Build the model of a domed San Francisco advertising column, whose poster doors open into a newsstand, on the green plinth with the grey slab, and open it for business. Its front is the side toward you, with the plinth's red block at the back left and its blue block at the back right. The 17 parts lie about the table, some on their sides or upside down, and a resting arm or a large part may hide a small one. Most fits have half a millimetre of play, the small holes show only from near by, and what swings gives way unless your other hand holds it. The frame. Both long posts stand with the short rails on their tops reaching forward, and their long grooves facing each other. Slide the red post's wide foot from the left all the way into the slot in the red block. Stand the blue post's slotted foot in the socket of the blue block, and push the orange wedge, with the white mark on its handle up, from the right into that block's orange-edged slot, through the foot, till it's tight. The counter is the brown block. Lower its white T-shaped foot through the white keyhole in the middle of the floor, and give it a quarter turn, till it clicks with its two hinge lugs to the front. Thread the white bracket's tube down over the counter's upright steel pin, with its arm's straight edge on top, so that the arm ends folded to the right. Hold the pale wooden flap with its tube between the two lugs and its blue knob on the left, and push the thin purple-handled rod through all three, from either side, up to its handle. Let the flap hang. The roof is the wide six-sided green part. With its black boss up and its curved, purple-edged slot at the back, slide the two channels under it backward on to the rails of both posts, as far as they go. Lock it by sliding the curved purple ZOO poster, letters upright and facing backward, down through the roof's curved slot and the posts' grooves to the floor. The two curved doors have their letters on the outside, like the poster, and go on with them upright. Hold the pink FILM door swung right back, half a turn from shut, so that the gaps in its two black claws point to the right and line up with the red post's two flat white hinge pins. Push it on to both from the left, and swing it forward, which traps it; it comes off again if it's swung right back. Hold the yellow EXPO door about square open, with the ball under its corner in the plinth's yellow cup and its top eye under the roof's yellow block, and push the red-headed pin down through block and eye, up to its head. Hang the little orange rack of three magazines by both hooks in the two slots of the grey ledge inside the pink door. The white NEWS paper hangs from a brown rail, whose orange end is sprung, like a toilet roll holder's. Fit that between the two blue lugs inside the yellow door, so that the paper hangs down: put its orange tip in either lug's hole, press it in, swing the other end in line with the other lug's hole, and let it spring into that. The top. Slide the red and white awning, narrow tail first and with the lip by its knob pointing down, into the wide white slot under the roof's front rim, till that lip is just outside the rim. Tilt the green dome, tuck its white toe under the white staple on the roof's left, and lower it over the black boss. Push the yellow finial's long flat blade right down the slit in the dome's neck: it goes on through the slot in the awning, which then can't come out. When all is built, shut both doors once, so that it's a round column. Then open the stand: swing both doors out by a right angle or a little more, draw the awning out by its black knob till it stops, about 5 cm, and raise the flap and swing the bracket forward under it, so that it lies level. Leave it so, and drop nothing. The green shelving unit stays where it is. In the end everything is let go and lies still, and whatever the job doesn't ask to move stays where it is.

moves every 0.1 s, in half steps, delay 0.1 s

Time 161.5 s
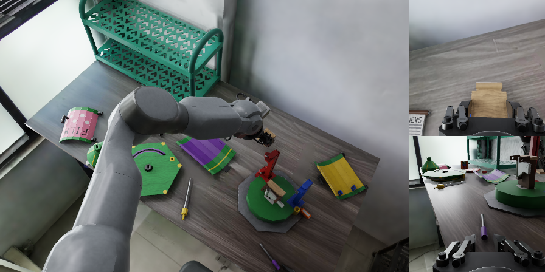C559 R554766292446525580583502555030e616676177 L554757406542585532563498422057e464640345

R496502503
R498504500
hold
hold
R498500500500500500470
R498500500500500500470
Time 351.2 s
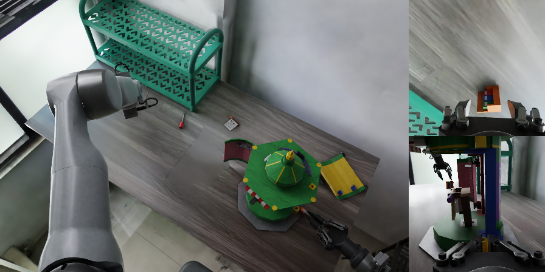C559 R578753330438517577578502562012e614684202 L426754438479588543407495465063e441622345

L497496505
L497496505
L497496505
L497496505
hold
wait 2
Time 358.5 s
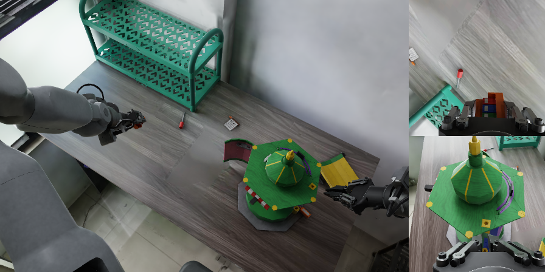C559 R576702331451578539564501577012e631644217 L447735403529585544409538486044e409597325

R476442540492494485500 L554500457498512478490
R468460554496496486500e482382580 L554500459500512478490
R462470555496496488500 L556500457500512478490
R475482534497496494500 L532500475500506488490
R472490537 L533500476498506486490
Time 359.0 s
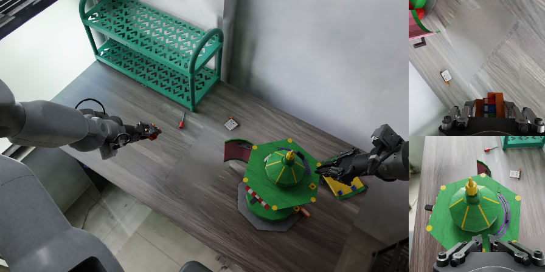C559 R568692341456584533560500580012e628621235 L460736393547578540416554494044e403601322

R463496547e472464553 L549498468499510480490
R450492557e464458565 L556502459498512478490
R455490558 L557502454498512476490
R453492558 L558502456498510474490e467548485
R452494552 L554504457498510476490e469552483
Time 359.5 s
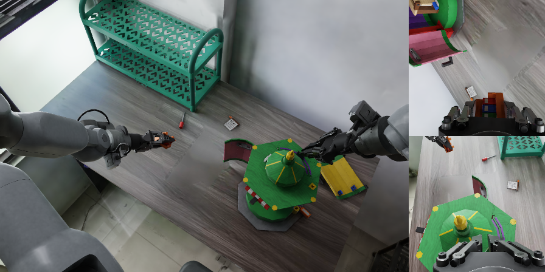C559 R560691352456584533561501580012e621615247 L473734384564568535427568501044e399607321

R450494553e453468558 L552500461498508478490
R448492557e447462559 L553498463498508478490
R455492558 L556500459496510476490
R471494535 L556502459496508474490
R485500510 L556502461498508474490
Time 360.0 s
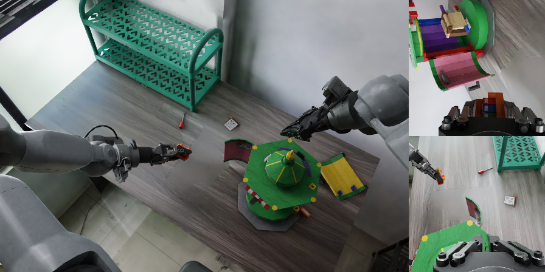C559 R549689365456584533560501580012e611610260 L487733374581553527444583505044e396619320

Re486466502 L552506461496508478490
Re484458503 L558504470496508478490
R511500502 L565500477496508476490
R504500501 L564502480496508478490
L563500490496506478490
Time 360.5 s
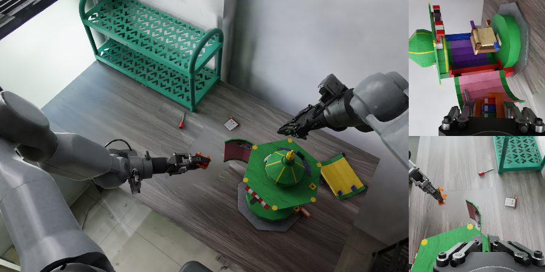C559 R548689366456584532560501580012e607604261 L505732365593531519467594506044e408627331

Re486470502 L567496499496506478490
Re482464503 L572494505496506478490
R508500499 L545498505498504488490
L543498505498504488490
L548494510497504484490e556528521
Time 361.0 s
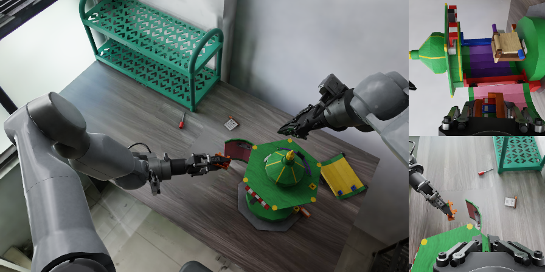C559 R548689366456584533560501580012e605600262 L519730366598516515483598504044e421636338

Re488480502 L556494505497504484490e562528522
Re486476502 L541498505498504488490
L527502504499502492490
L522500511499500494490
L518498511
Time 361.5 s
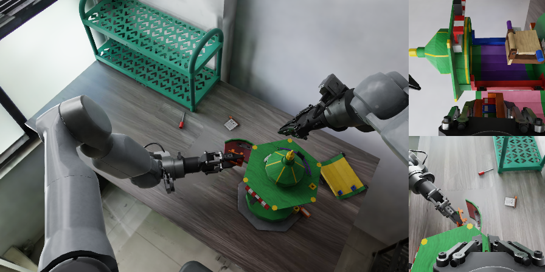C559 R548689366456584532560501580012e604598262 L529728368599506512493600503044e431641341

Re490486502 L514498512500502498490
Re488482502 L512498512
L512500510499500496490
L511500508e521506505
L511502508e523504504
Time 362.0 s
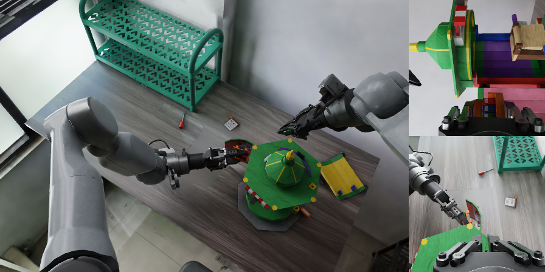C559 R548689366456584532560501580012e602596262 L532727370599504512496600502044e433642341

L509500507
L505498505
hold
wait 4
L501500506
L504502510502500498490
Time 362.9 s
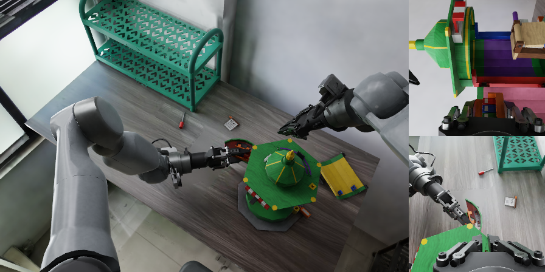C559 R548689366456584532560501580012e602596262 L534727371599503512496600502044e436643342

L504502510
L503506508
L502506512
L503506508
L500504502
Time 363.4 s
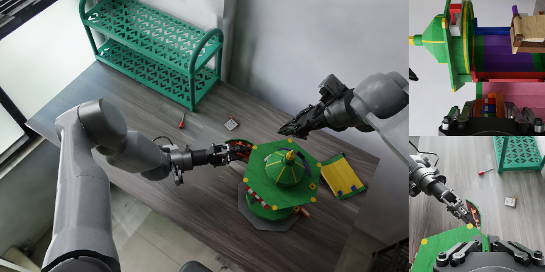C559 R548689366456584532560501580012e602596262 L534728374599502512497600503044e438644342

hold
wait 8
L500506498
L500510498
L500512500
L502512502
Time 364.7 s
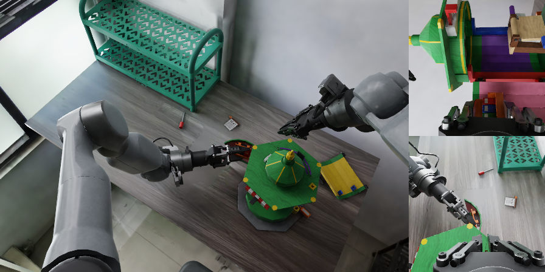C559 R548689366456584532560501580012e602596262 L534730374599502512497600503044e438646342

L502512502
L502514500
L500508500
hold
hold
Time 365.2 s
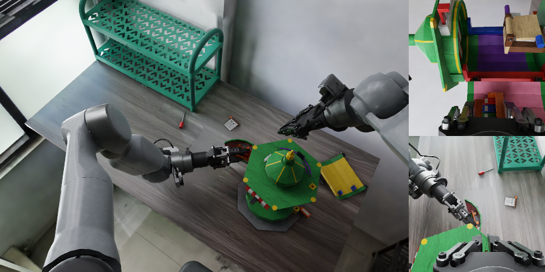C559 R548689366456584532560501580012e602596262 L534732374599502512497600503044e440648342

hold
L500500500500498500514
L500500500500498500509
L502500498498500500507
hold
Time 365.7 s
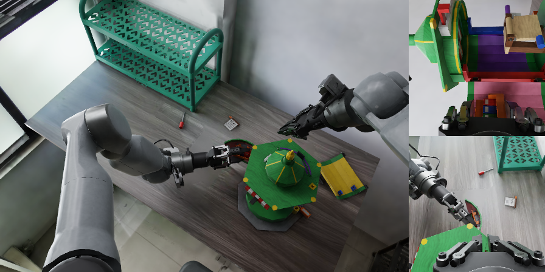C559 R548689366456584532560501580012e602595262 L535732374599502512497600502052e439648342

hold
hold
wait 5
R500474486503494491511 L482502491
R501448471503488483511 L465502481
R503428467505486479508 L454504477
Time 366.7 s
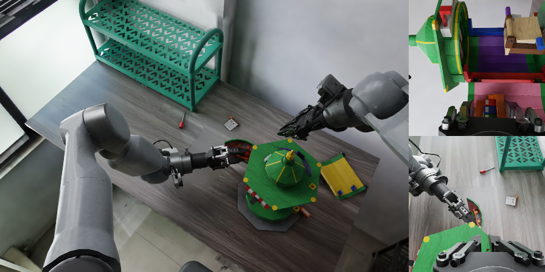C559 R547686364458585532558498582017e602593261 L532732373599502512497600502052e438647342

R505452479504492487500 L473502484
R503440469505488483500 L466476477500496498482
R506418450506482475500 L450448464497494494482
R504390447509478470500 L446420464492490491488
R506390446509478468500 L465400471492488489500
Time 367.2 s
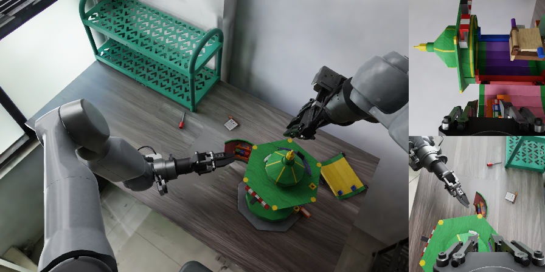C559 R548670354470591530545485588022e598577252 L521725367599501516499600501036e427641339

R506402450509476468500e456416438 L476386476492486487500
R507412456509476468500 L473386474492486487500
R513444468506480473500 L478402475492488487500e400466435
R513464478505482479500 L483418481494490489500e410482433
R513478482501484482500 L484424486494492491500
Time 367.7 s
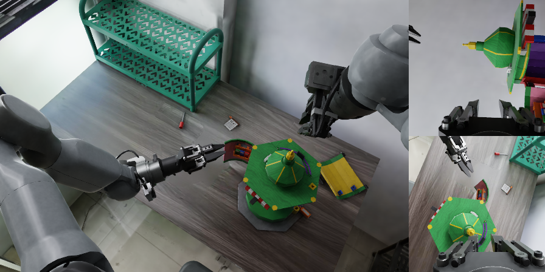C559 R550651343487594532521471593022e589560240 L513701362596494528508600494035e404628327

R508484489500490490500 L492448491497496492500
R509490494502488489500 L490448489497494492500
R515494492502484486500 L486438486497492494500
R516492489501484482500 L481426485496490490500
R511494492502490488500 L491446491497494492500
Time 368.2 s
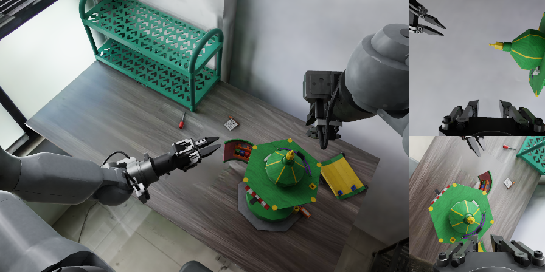C559 R553648340496595532503468595022e586557236 L508685359593490536515599491035e385629307

R509498492500488488500e514506498 L489446494496494490500
R515500494502484486500e518510499 L481434495494490489500
R511500494502482486500 L474424492492486487500
R517500491501476482500 L472434501489480484500
R523498490500472476500e511502492 L469450507483476481500
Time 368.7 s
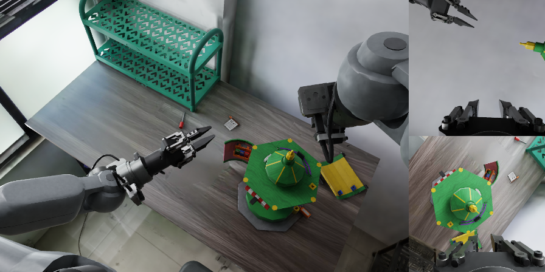C559 R557647339504594534483467593022e587556235 L502670359587483547526596486035e375636285

R526500488500472476500e517506493 L470476515481476481500
R518500489500472478500 L471488519480476479500
R522500488498472478500 L471498523478476479500
R525498490498470476500e516504489 L473498523479476481500
R529498489498472476500e525510490 L473498523479478481500e502526486
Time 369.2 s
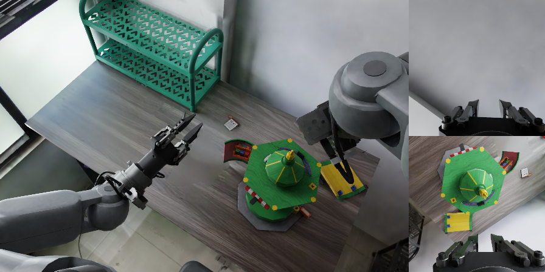C559 R564647336517592536452476584022e588556232 L494667365570481569547585477035e373640277

R520500489497470480500 L473498523478478479500e501528484
R523500490497470480500 L472498525478478479500
R525498490498470478500 L475496522476480479500
R527498490498470478500 L473496523476480479500
R525498490496470478500e528512483 L473494523476480479500
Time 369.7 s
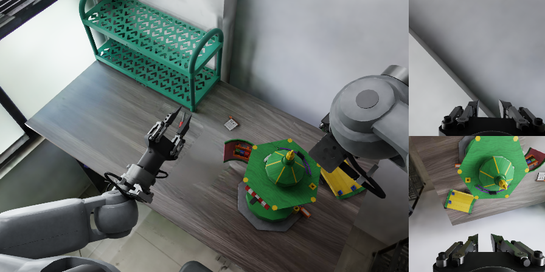C559 R570647334523589539429488569022e591556229 L487667371553486584565571471035e374645274

R527498490496472478500e532516487 L472496525476480478500
R521502491497470480500 L473494523476482478500
R523500490497470480500 L473496523476484479500
R525500490497470480500 L474494525476484479500
R527502490495470481500 L475510530476482478500
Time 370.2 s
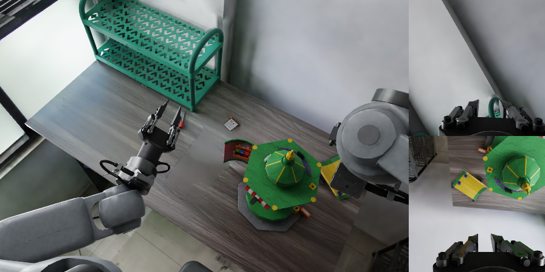C559 R577647333530585544410509543022e597559224 L478668378534500594583547469035e376654271

R527506490495472481500 L477522532476484478500
R523512494497476482500 L483548531481488485500e517540505
R519522495498480486500e529522493 L489560530488492490500e515536508
R519526495496480488500e530524497 L492574528489494492500
R510520496497488494500 L493548517493496495500
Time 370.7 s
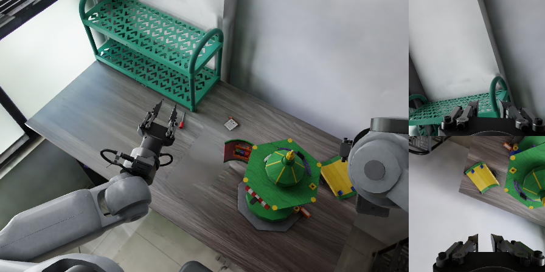C559 R582650332532581548405525521022e602561222 L475680386526511596591530472035e379663272

R512534502499492494500 L495548517495496497500
R517554507498488490500 L499560520495496495500
R519574503496486490500 L496576523493496495500
R512550500497492496500 L495550517
R510552500497494496500 L495548517496496499500
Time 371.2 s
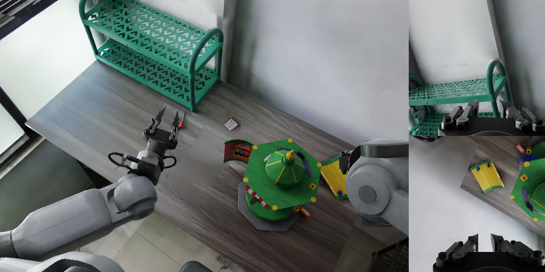C559 R586661333533580550406531512022e606566225 L475694390525514596593524473035e383668275

R514560510499492494500 L499558520495496497500
R513580506495490495500 L498576523493496495500
R509556503498494498500 L494550515495498497500
R509554503498496498500 L494550515495498497500
R511562508499492494500 L497560521493496497500e525538494
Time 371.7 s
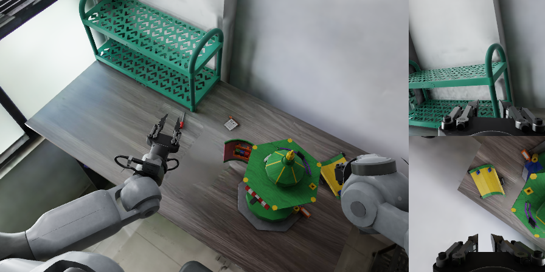C559 R588673336533578553407535505022e609572231 L475706394524517596595519473035e387675275

R515578508497492494500 L496576523491496497500e531544493
R508556501497494496500e516534524 L497548517
R511554502497494496500e516536524 L495548517495496497500
R511562508499492496500 L497560521495496495500
R515578508497492494500 L495576521493496495500
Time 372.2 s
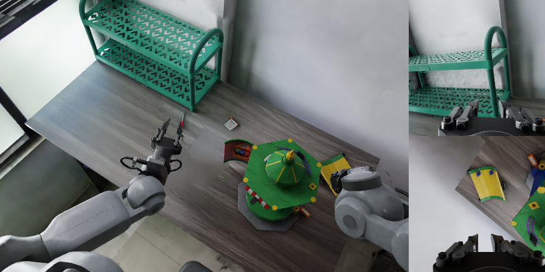C559 R591688338533577555408540498022e612580237 L475721398522521595596513475035e392682275

R511554502497496496500 L494552515
R509554505497496496500 L494550515496498499500
R512560512499492494500 L497560521495498497500
R515578508497492494500 L493576521493496495500
R511554502497496496500e509538519 L492550515495496497500
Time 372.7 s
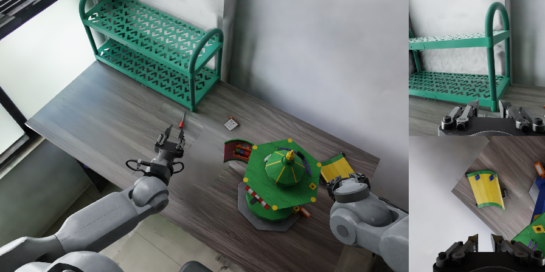C559 R594701340533576556411544493022e613587244 L476734402522524595597509476035e398688275

R511554502497494496500e509540519 L492550515496496499500
R512560510499492496500 L497562521493496495500
R517576507497492494500 L495578521491496495500
R509554505497496496500 L494550515
R509552505499496496500 L492550515496498499500e528522499
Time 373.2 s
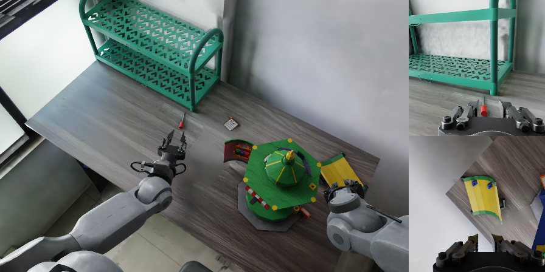C559 R597716342532576557413548486022e614596250 L475748406520528594597504478035e405694277

R512560512501492494500 L497562519495496495500e538528500
R517578505497490492500 L491576522493494495500
R511554502497494496500 L492550515494498499500
R509552505497496496500e504544512 L491522508
R512560512499492494500e505554515 L494504503
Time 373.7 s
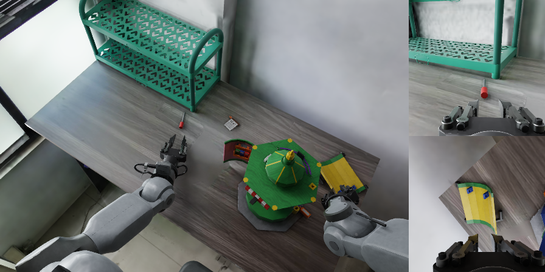C559 R599729345532574558417552480022e613606256 L475761410520531593598500479035e412699278

R513572506499492494500 L496502501
R511552502 L496502501
R507544503498496498500 L496502501
R505538507500494498500 L496502501
R509536505499496496500e505536503 L496502501
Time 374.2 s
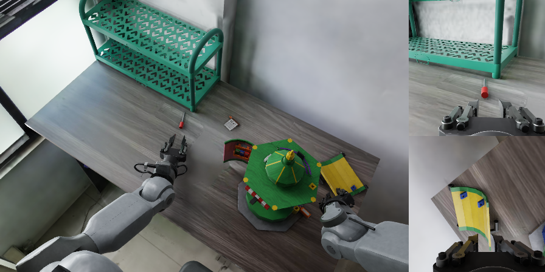C559 R602742346531574560420554475022e613615259 L475761410520531593598500480035e412699278

R507532503e506534499
R505524503500498498500
R507518503
R505516503
R503516504500498500500
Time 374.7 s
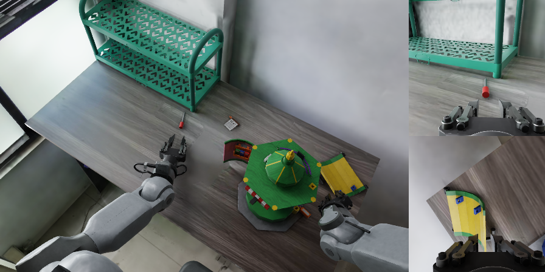C559 R603747347532574560422556473022e613620260 L475761410519531593598500480035e412699278

R502516502e507522495
R504516501500498498500e509524492
R504512501
R504506501
hold
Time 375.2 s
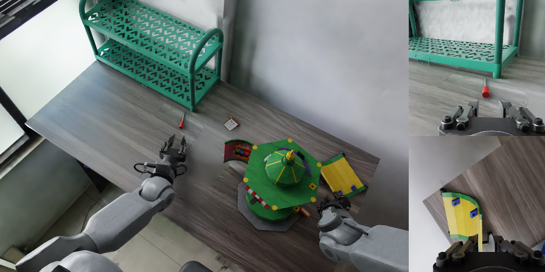C559 R603751347531574560423556471022e614624259 L475761410519531593598500480035e412699278

hold
hold
R500500502
R498500502502500502500
hold
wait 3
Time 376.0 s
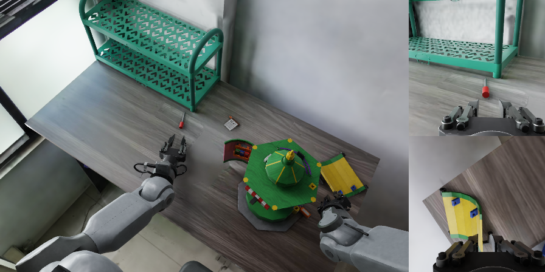C559 R603751348531573561422556472022e614625259 L475761410519531593598500480035e412699278

R509516519
R517528532500498500500
R518530536
R513526528
R507518519e500524500
R504516514e503524495
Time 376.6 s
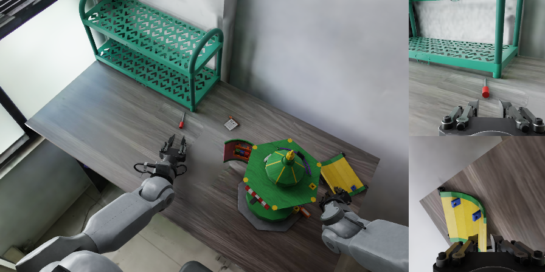C559 R606756354530573561422556471022e612629261 L475761410519531593598500480035e412699278

R506516511
R508514509
R504510512
R502510512
R502510512e501518496
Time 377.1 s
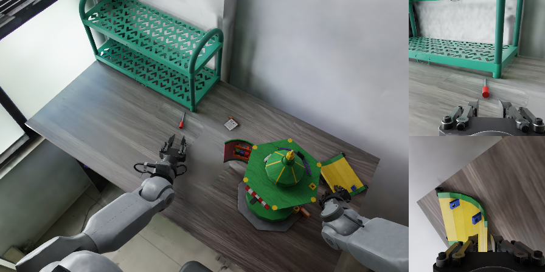C559 R608760357530573561422556471022e611634261 L475761410519531593598500480035e412699278

R502510512500498500500e503520493
R503508506
R504504499
hold
hold
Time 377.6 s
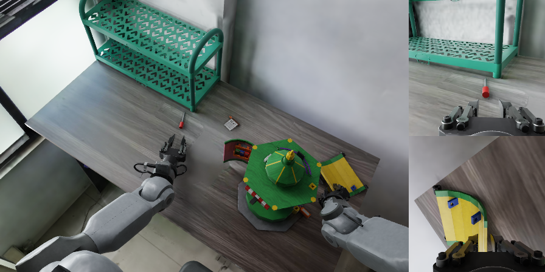C559 R608761359530573561422556471022e612636261 L475761410519531593598500480035e412699278

hold
R500500500498500500478
R500500500498500500478
R500498502500500500487
hold
hold
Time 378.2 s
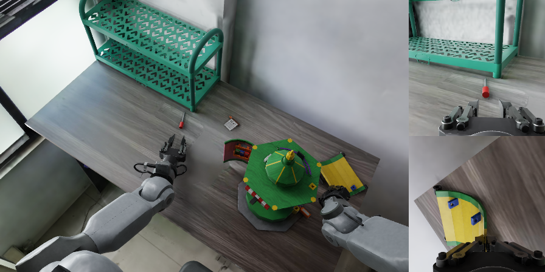C559 R608761359530574561422556470004e612635260 L475761410519531593598500480035e412699278

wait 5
R502460500
R502420500
R507430507
R508466509
hold
hold
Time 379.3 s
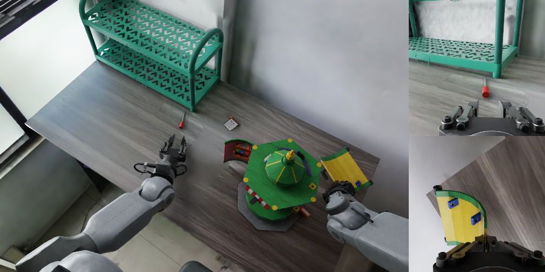C559 R608751358530574561423556470004e614629259 L475761410519531593598500480035e412699278

hold
hold
hold
L498498500502498500500
L496498501
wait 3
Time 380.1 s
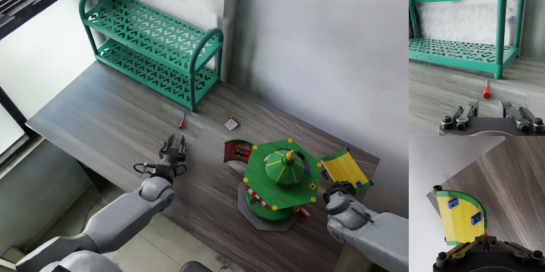C559 R609751358530574561422556470004e614629259 L475761411519530593598500480035e413699279

hold
L502508522
L503514542
L504510548
L504510538
L504510526
L504506522
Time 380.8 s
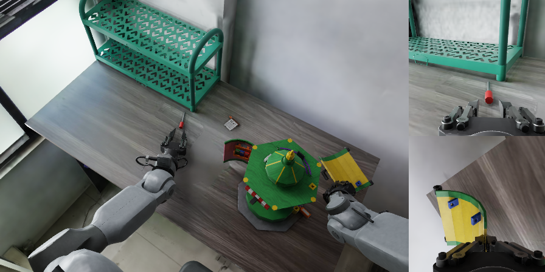C559 R609751358530574561422556470004e614629259 L475764419518531593598500481035e418700284

L505504519
L505504517
L505504515
L505504515
L505502515
